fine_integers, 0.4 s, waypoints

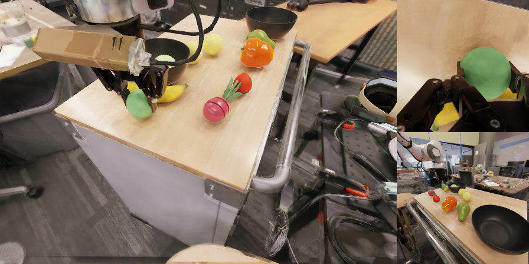R 625 224 30, -2 0 -100, 99 16 -2, 51. Camera 389 460 294, 27 -60 -75, -92 -40 -1
62502,22431,3007,-20239,-23867,187,5121

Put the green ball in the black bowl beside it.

63004,22926,5257,-20330,-23916,8,1096
